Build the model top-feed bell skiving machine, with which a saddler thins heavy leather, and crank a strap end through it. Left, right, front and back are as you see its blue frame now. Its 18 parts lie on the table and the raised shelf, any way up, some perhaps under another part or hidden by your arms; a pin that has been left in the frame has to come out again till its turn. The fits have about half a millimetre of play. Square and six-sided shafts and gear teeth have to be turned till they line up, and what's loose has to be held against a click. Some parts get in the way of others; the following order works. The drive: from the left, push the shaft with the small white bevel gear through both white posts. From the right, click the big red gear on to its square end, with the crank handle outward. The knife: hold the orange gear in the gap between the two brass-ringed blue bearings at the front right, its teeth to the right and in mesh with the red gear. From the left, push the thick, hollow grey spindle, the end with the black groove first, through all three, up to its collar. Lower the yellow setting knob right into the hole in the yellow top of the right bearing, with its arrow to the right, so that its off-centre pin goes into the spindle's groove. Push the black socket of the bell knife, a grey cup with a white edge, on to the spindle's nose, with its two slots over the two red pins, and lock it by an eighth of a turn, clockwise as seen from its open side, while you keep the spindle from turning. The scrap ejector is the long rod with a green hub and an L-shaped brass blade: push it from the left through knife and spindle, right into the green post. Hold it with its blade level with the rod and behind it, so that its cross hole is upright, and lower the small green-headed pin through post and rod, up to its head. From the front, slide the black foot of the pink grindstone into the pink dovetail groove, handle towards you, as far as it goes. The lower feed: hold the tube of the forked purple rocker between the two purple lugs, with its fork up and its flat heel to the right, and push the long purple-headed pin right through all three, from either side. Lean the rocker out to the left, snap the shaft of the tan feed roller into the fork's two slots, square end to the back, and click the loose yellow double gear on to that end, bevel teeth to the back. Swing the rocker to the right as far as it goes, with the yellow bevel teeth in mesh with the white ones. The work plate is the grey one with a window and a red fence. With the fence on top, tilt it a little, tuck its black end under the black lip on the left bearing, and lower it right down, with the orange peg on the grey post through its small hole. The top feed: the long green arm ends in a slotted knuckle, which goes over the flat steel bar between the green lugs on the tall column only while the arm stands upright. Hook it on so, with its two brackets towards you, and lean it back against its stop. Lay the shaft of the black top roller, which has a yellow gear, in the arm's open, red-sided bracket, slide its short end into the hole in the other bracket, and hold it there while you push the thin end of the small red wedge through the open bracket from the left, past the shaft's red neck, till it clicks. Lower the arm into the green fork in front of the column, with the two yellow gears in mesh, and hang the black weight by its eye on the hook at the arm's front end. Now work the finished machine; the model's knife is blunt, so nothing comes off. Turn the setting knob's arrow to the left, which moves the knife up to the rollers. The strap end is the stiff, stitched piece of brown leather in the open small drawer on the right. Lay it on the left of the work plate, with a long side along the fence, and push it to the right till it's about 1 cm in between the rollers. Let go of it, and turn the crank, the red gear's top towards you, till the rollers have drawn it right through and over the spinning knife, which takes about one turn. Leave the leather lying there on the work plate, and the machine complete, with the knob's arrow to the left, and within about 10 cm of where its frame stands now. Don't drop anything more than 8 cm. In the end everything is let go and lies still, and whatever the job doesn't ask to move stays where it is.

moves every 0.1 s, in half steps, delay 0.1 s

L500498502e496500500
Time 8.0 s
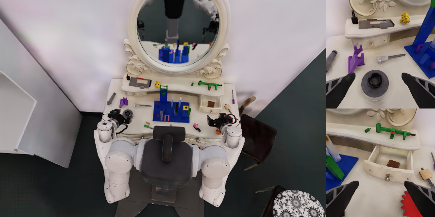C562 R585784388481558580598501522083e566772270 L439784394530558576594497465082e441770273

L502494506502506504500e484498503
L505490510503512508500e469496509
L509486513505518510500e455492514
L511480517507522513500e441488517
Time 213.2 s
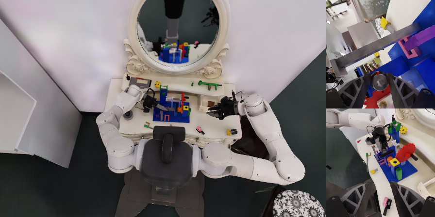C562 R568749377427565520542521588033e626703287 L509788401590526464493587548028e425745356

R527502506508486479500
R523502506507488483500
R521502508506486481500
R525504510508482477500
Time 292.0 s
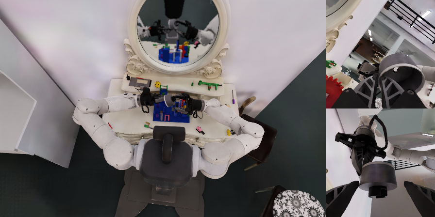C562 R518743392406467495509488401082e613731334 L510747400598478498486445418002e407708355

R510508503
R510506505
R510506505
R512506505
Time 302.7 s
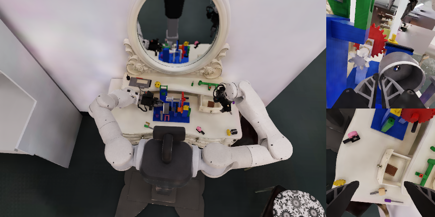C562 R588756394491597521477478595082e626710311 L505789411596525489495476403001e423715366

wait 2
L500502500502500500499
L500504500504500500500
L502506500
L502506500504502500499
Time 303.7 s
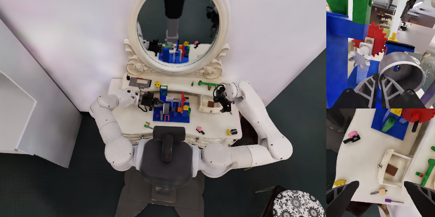C562 R588756393491597521477478595082e626710311 L505790411596525489494479402001e424716366

hold
hold
L502500500504500500499
L502500498506502501499
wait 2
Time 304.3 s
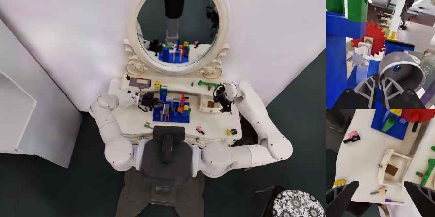C562 R588756393491597521477478595082e626710311 L506790411596525489494482402001e424716366

hold
hold
R473478516503504510460
R449456534508506519460
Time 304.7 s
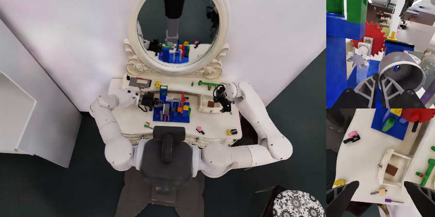C562 R586755394489597521479477595069e626710313 L506790411596526489494482402001e424715366

R437442543510506525460
R441440543510506525479
R466462525507504515491
R489486509504502506500e500488500
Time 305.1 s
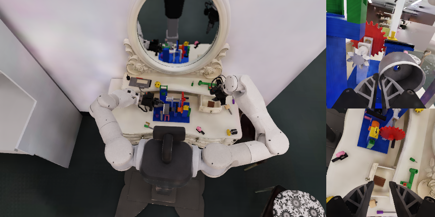C562 R575745402476593527486469594029e624710318 L506790411596526489494482402001e424715366

Re502488496
hold
hold
hold
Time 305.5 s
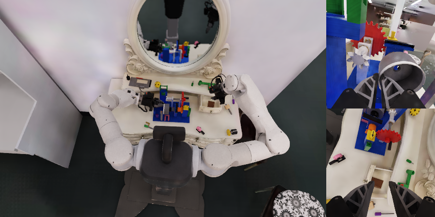C562 R575745402475593528487468594029e624710319 L506790411596526489494482402001e424715366

R495506506e498502504
R478526522502498506500e497510512
R455554540505498514500e492524519
R438582547506500520500e490536523
R426598550506502524500e486544525
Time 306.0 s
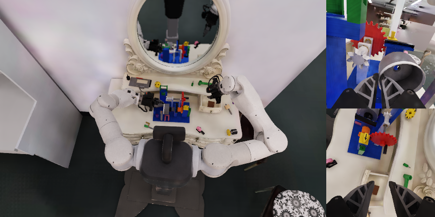C562 R567754410468589533490463592029e623714321 L506790411596526489494482402001e424715366

R421604545506504524500e484550523
R425606534504506524500e484554519
R434596522504508522500e485550511
R451578514501508518500e486542505
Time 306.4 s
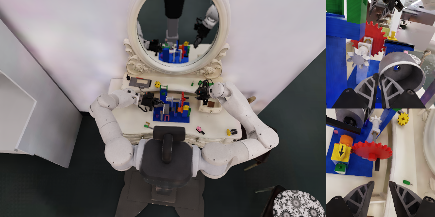C562 R553773419455580540501456590029e620722325 L506790411596526489494482402001e424715366

R468550505499504512500e490528503
R486522501e496512500
R496504500
hold
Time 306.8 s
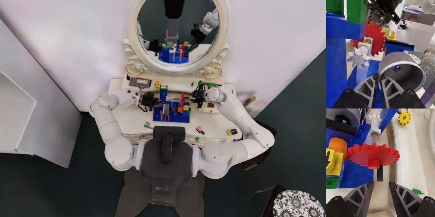C562 R549779419452578540505457590029e619726326 L506790411596526489494482402001e424715366

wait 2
R492510505496500500500
R489518509494500500500
R487520509492500501500
R491516509494500500500
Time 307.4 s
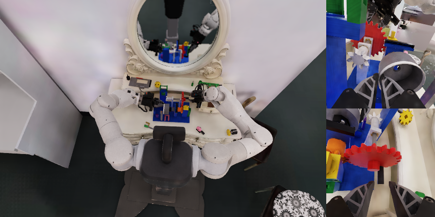C562 R547782420451579537505460592029e617728328 L506790411596526489494482402001e424715366

R491514511494500500500
R493514509
R495510506496500500500
R494510504
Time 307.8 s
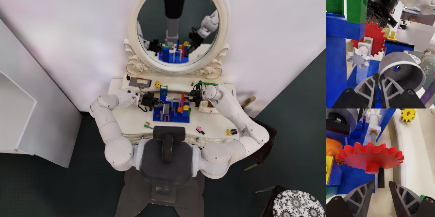C562 R546784422451580535506463593029e615729331 L506790411596526489494482402001e424715366

R493510507
R492510505
R494510504498500500500
R494510504
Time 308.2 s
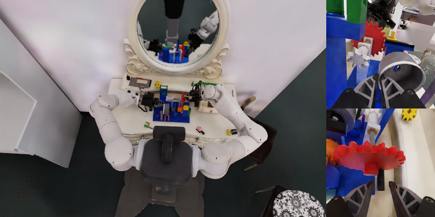C562 R545786423451580534506464593029e614730333 L506790411596526489494482402001e424715366

R494508504
R494506502
R496506502498500500500
R496508502
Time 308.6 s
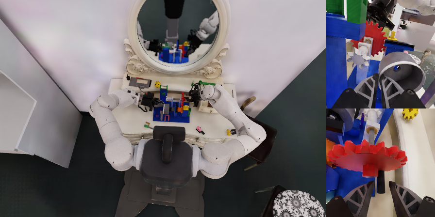C562 R544787423451581533506465593029e613731333 L506790411596526489494482402001e424715366

R494508502
R494508502
R494508504
R494510504
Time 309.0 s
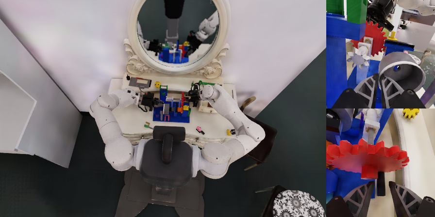C562 R543789424451581533506466594029e612731334 L506790411596526489494482402001e424715366

R494508502
R496508502
R496506502
R498504500
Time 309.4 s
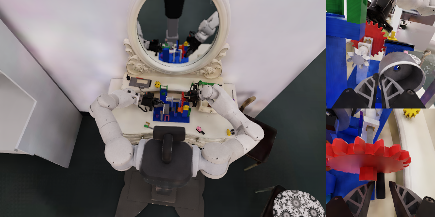C562 R542790424451581533506466594029e612732335 L506790411596526489494482402001e424715366

R498502500500498498495
R500502500500498498495
R498500500500500500495
R500500500500500500495
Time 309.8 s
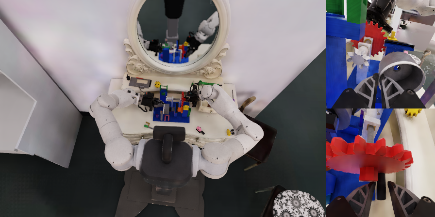C562 R542790424451581532506466594023e611732335 L506790411596526489494482402001e424715366

R500500500500500500495
R500500500500500500495
R500500500500500500495
R500500500500500500495
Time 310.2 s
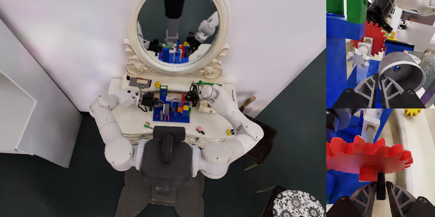C562 R542790424451581533506466594016e611732335 L506790411596526489494482402001e424715366

R500500500500500500495
R500500500500500500495
R500500500500500500495
R500498500500500500495
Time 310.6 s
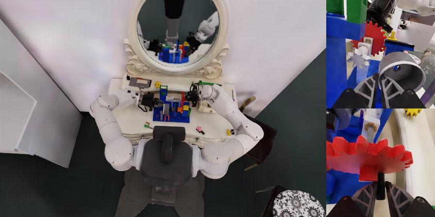C562 R542790424451581532506466594015e611732335 L506790411596526489494482402001e424715366

R500498500500500500508
hold
hold
hold
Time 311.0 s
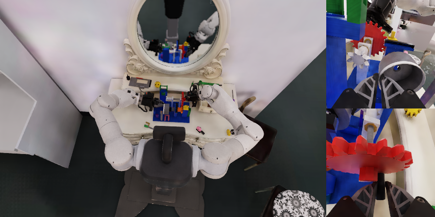C562 R542790424451581532506466594015e611732336 L506790411596526489494482402001e424715366

R500502498494500500500
R500502496488500501500
R500502498486500501500
R498502498486500501500
